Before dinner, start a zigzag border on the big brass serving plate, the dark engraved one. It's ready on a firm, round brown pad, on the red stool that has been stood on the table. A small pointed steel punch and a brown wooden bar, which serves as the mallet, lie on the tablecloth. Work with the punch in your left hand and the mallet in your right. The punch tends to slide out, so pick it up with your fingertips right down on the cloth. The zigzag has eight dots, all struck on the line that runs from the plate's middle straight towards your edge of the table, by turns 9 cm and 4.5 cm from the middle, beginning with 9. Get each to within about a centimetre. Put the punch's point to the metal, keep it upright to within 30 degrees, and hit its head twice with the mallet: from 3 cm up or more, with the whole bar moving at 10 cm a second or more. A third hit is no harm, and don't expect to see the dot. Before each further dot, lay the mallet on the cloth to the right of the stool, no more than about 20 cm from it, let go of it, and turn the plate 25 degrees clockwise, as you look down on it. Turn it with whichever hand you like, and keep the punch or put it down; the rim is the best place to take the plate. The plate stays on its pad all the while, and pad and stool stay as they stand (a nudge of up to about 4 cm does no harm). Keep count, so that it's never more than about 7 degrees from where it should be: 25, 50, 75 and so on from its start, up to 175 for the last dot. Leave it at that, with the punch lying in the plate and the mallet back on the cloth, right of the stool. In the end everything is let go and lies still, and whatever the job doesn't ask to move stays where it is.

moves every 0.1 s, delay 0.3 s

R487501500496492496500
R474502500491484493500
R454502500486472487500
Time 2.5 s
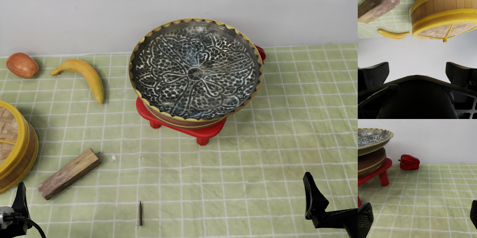C559 R570634302489522597599500512100 L420636296484527595401489487100

R441499501483464483500
R429499501483460479500
R424500500484458477500
R420503500487458475500
R419506500490459473500
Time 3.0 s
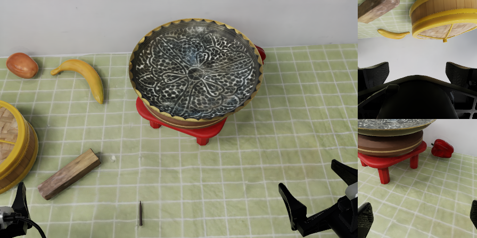C559 R555636301464541584590491544100 L420636296484527595401489487100

R418510500492461474500
R418513499494463474500
R418515501496465475500
R419516504498467476500
R421517509498470478500
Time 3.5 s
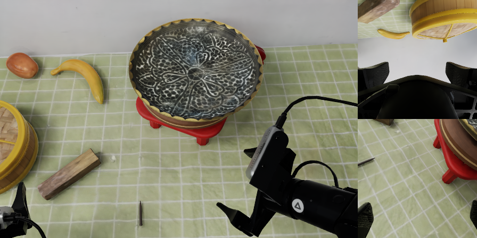C559 R519639300446573542538477589100 L420636296484527595401489487100

R422517513498473479500
R423519518496475483500
R425522520495477486500
R428526522491478492500
R430530523488478496500
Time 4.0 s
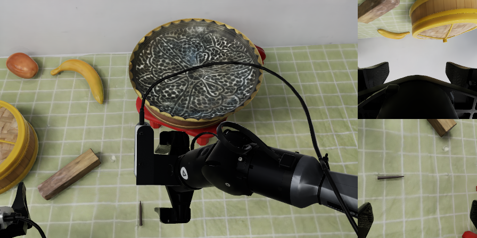C559 R489645304458588521495475597100 L420636296484527595401489487100

R437532522486478503500
R445532523485478508500
R462527519488483510500
R475522514491487510500
R487512507495493507500
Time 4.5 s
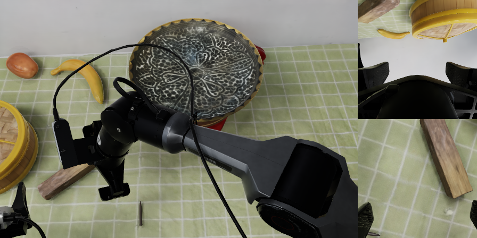C559 R458658312461592496463489592100 L420636296484527595401489487100

R494503503497496504500
R498498501
R499497502
R500498502
R501500502
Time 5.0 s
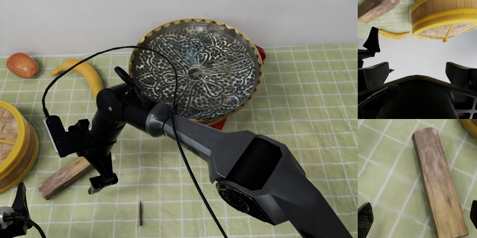C559 R449665316454587481452494588100 L420636296484527595401489487100

R501500502
hold
hold
hold
hold
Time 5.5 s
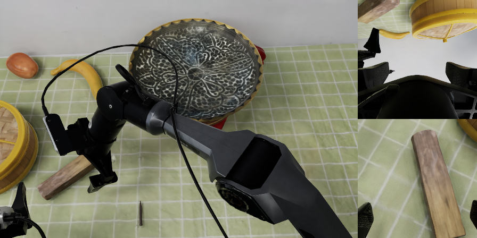C559 R449665317454586481452494588100 L420636296484527595401489487100

hold
R497513502500501499500
R495526503499501498500
R495530504498501498500
R496528502498501497500
R496517502
R497509502
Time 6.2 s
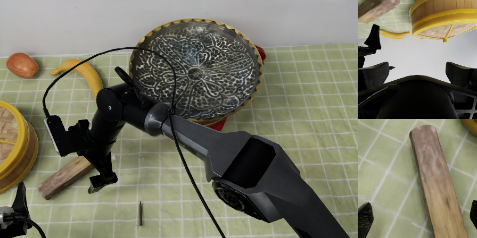C559 R449671317455587479452496588100 L420636296484527595401489487100

R498504501500501500460
R499502501500501500460
R499501501500501500460
R499501500500501500460
R499500500500501500460
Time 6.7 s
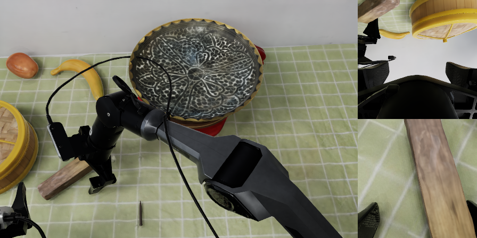C559 R448676318456587479452497588077 L420636296484527595401489487100

R499500500500501500462
R500501500500501499463
R500501499500501499463
R500500499500500500463
hold
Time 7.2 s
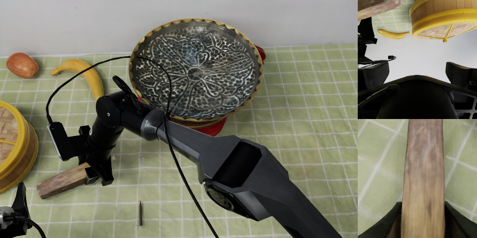C559 R448676318456587479453498588037 L420636296484527595401489487100

R504485499503501498490
R508470498504503496490
R522452495507508493490
R531436491509511491490
R539430487508514493490
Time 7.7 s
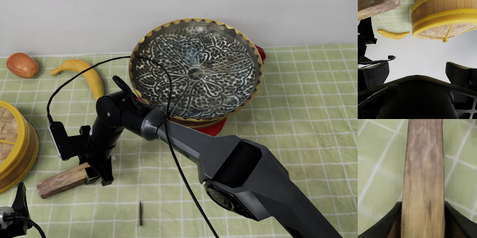C559 R449675318457588480454498589037 L420636296484527595401489487100

R543431488506516495490
R548436490504518499490
R550439492502520502490
R553441496501523506490 L508504501496507507500
R554441502501525509490 L515507503492514514500
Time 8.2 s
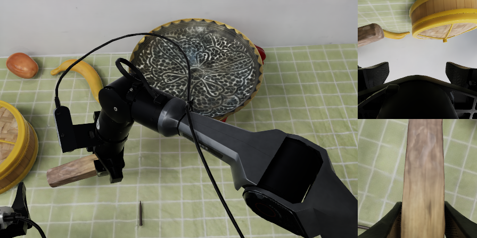C559 R465650314466594495471495596037 L420636296484527595401489487100

R557445509503528511490 L526513504487524525491
R558448512504529512490 L532516504484530532491
R562456516504530511490 L536516504484535536490
R566463519504531509490 L537516503485537537494
R567476520502530506490 L537516502487538537491
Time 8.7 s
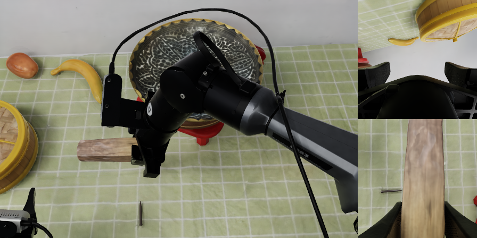C559 R485631312460591504501496600037 L425639297496535593404472506094

R566485520500529503490 L537516502488539536494
R553494517497524501490 L537516501490540536491
R542499513495519500490 L537516501491541536494
R525499507496510500490 L537517500492542535491
R513498503499505500490 L538518500492542534494
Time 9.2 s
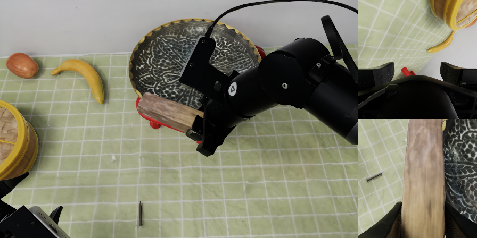C559 R511620319458588522541497591037 L440647298518559578446439559080

R505496501 L539519500494543533491
R502495500 L539520499494543533494
R501495500 L537521499496544533491
R501495500 L537522499496544533494
R501496501 L537523499497545533491
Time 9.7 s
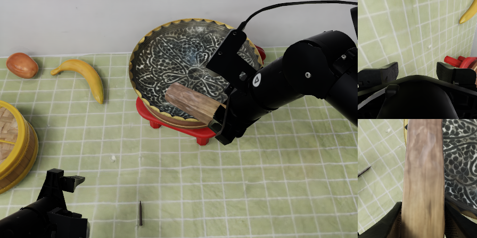C559 R519621322463590522552501585037 L457655298524581553528442577064

R501498501 L537524499498545532494
L535524498499543530492
L533523499500541529495
L525519499500533523495
L518515499500525518500
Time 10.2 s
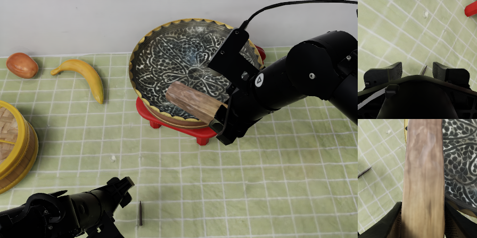C559 R519620321462590523553501585037 L471664298514592536583469546052

L508509499500515511500
L503505499500507507500
L499502500500503504500
L499502499
L499502499
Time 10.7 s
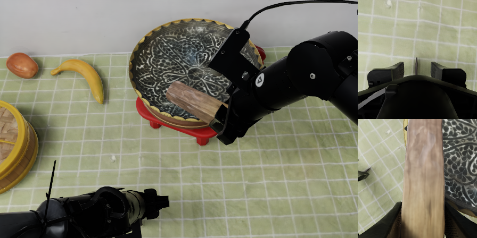C559 R519620322462590523553500585037 L481670298505594532599491511047

L499502500
hold
hold
hold
hold
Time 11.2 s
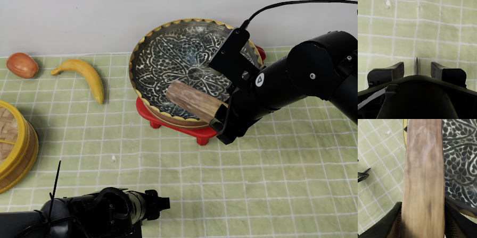C559 R519620322462589523553500585037 L481670298503595532599493510047

hold
L501509498498500503488
L503518497497501506487
L503520497497501506486
L501517498497500505492
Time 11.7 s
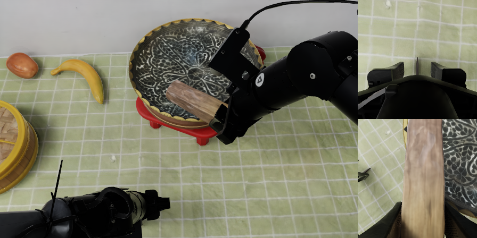C559 R519620322462589523553500585037 L481670298502595532599494509044

L500512500498500503493
L500509500498499502500
L500506500
L498506499
L497506498
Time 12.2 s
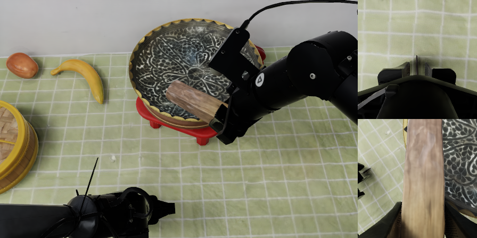C559 R519620322462589523553500585037 L482677297496596529600502507025

L496506498
L496506498
L496506498
L496506498
L496506498
L496506498499499501476
L496506497499499501476
L494506497498499502489
L493506497498499502495
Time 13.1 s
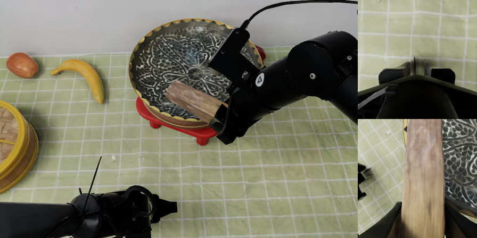C559 R519620322462589523553500585037 L483677298496596529600502507018

L495495498499496499495
L496485499499494497495
R504498503500502500490 L501469504499485487496
R509496506501505501490 L507454510499478478496
R515493509501508501490 L514445515500473469496
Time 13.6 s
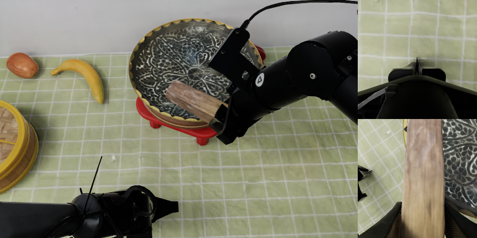C559 R519620322462589523553500585037 L483676298497596529600501507005

R518491511502510501490 L518442517500471465496
R523490515503513501490 L521439519500471462496
R526488517503515501490 L524436521500471460496
R527487518504516502490 L526432524500472458496
R527486518504516502490 L525429526499472457496
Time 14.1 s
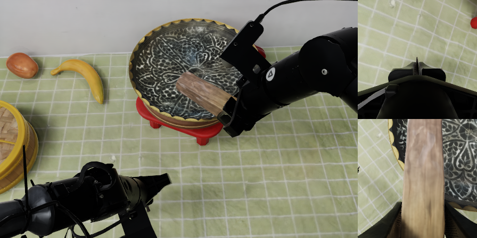C559 R524619325463589528560500580037 L485660302516594529589474537005

R524486518504514502490 L525428529497472457496
R522487516504513502490 L525427531495472458496
R518487514504511501490 L527433534491473460496
R515487513505509501490 L527439537486473462496
R511488511504507501490 L527455540479473465496
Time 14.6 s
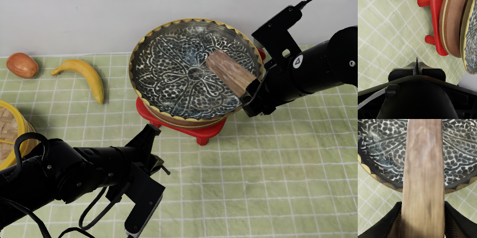C559 R535615332469587538576499564037 L495636312550576540540438567005

R509489509504505501490 L527472542474474468496
R505491507503503501490 L525491541469476471496
R502492505503502501490 L524502538466478473496
R501493504 L520508533467481476496
R500493504 L517511528470484478496
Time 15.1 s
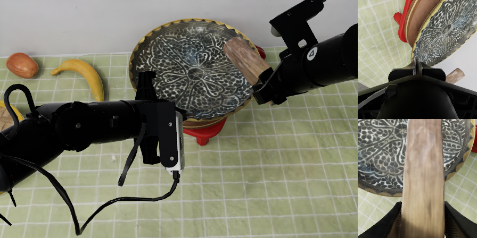C559 R540613334472586543582498557037 L505622326565562544491449586005

R500494503 L512508521477488482496
R500494503 L509504516482491485496
R500495503 L505497510490494490496
R500496502 L503493506496497493496
R500498501 L501490503499498496496
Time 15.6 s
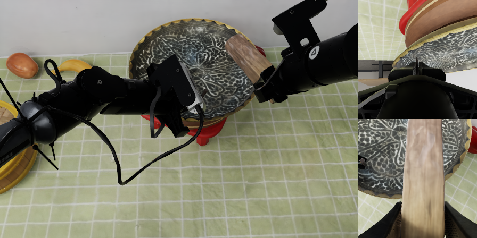C559 R540613335472585544583498556037 L512630338573559534461495592005

L500490503501498497496
L499491503
L499491503
L499491503
L499493503
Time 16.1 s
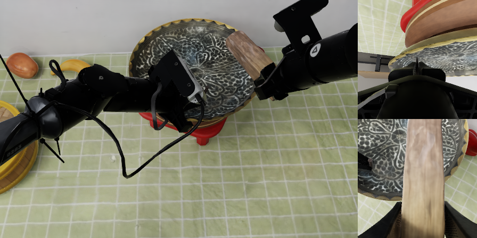C559 R540612336472585545583497556037 L513631339574558533459501591005

L499493502
L500494501
L500496500
L500498500
hold
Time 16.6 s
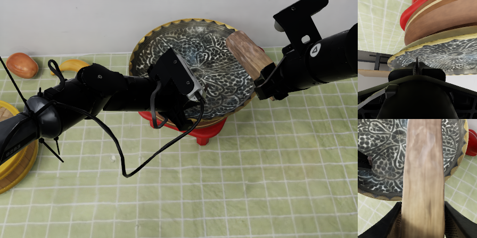C559 R540612336472585545583497556037 L513630339575557534458501591005

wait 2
R484500492500494500490 L499505500
R469499484500488500490 L497510499
R461499480500486500490 L497512499
R461500480499486500490 L496514499
R475500486499491500490 L497514499
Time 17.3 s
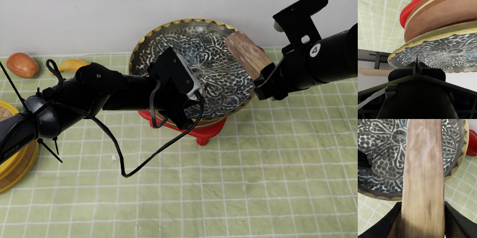C559 R539611335471585545582497558037 L513629339576556534458501591005

R487501492499495500490 L498516499
R495503496499497499490 L498515499
R497503497 L498515499
R497503497 L499514499497500502496
R497503497 L499513500497500502496
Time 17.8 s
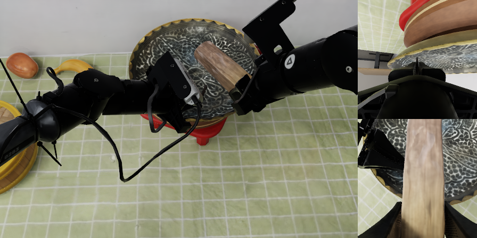C559 R528610330465584542573497568037 L512631339576555535458500591005

R498503498 L499512500497500502496
R499503498 L499512500
R499503498 L499511499
R499503498 L499511499
R500502499 L499509499
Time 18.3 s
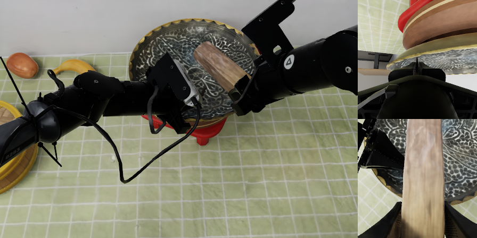C559 R528610329465584541573497568037 L512632339576555536458499591005

R501502499 L499506499
R501502500 L499504499
L500503499
L500503499
L500503499
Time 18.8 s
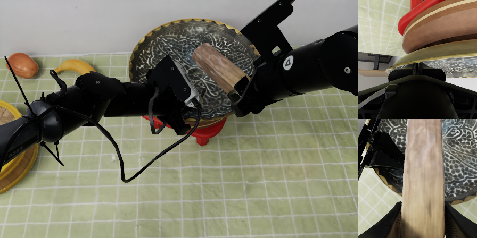C559 R528611329465584541573497569037 L512633339575556535458500591005

L500503499
L500503499
L500502499
L500502499
L500502499
L500502499
L500502499
L500502499
hold
R498535499490500495490
R496571498480500490490
R498531497491501496490
R501474495507501505490
R501455496513501507490
R501465498510500505490
R499518500495500498490
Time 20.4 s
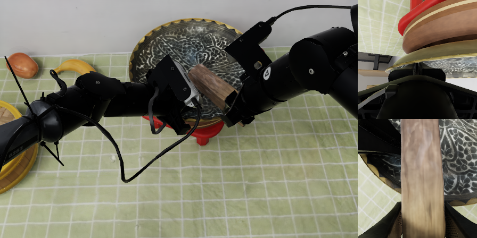C559 R527622329470590531572500569036 L512633339575556535457501590005

R499563501483500491490
R500523500494501497490
R502468497509501505490
R501451498514501508490
R501462499511500506490
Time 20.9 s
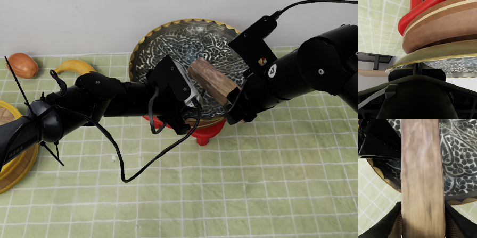C559 R527622329470590531572500569036 L512633339575556535457501590005

R500483500505500503490
R500493500
R500494500
R500494500
R500494500
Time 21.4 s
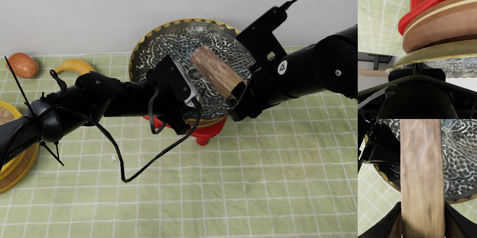C559 R527614328466586538572498569036 L512633339575556535457501590005

R499495500
R499497500
R499498501
R500498501
hold
hold
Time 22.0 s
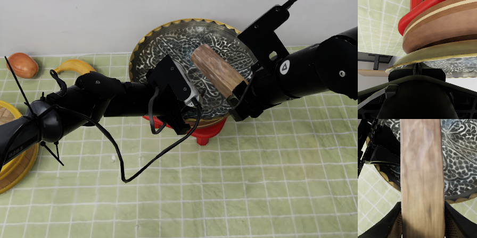C559 R527613328466585539572498569036 L512633339575556535457501590005

R501536501486500491490
R502573502473500482490
R504535500484501488490
R506481496501501498490
R505459495509501503490
R504472496506501502490
R504494496
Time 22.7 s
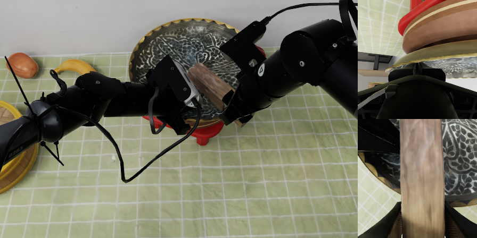C559 R527622330473592528572500569036 L512633339575556535457501590005

R504505496497500498490
R504506496497500497490
R504506497497500498490
R503505497
R503504499
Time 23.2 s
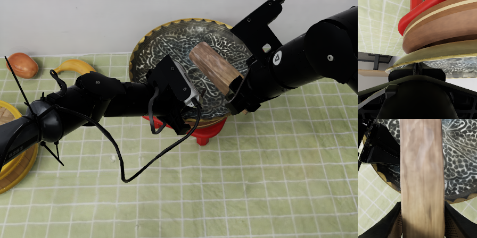C559 R527613329470589535572498569036 L512633339575556535457501590005

R501503499
R501503500
R500502500
R500502500
R500502500
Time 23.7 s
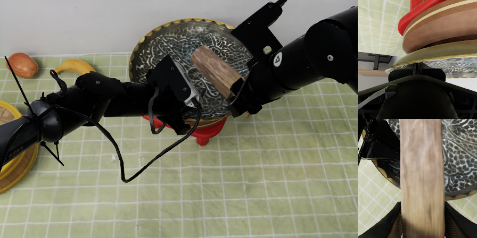C559 R527613328471590533572498569036 L512633339575556535457501590005

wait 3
R515506505502509501490
R529510511504517502490
R550515519504530507490 L500495500
R564515526505538511490 L500490500
R568524528502539512490 L500489508
R564532527498535512490 L501487516
R551546524494525507490 L502488525
R541558523491516502490 L502488534
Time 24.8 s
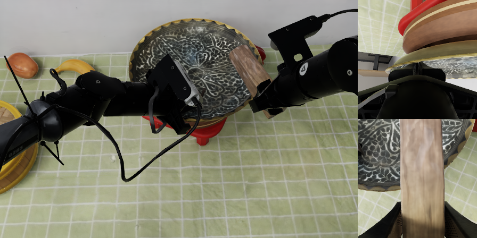C559 R544622334479589540590502543036 L512633339575557534457501590005

R529566520490506497490 L502488532502498498496
R522568518490500494490 L501487526503498497496
R515562516493497493490 L501486517503499497496
R513557515495497493490 L501486512503499497496
R511549513497497494490 L501486510503499498496
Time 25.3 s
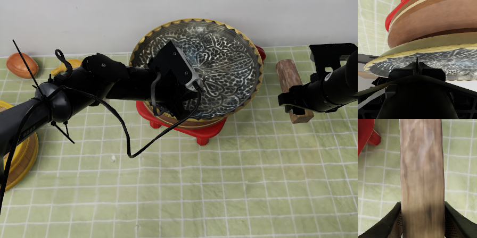C559 R563645342487593533599509514036 L512634347574559532459502591005

R510544511499498495490 L500486509503498498496
R507535509500498496490 L500486509503498498496
R506530507501499497490 L500486509503498498496
R504521506 L500486508503498498496
R503515505 L500487505503499498496
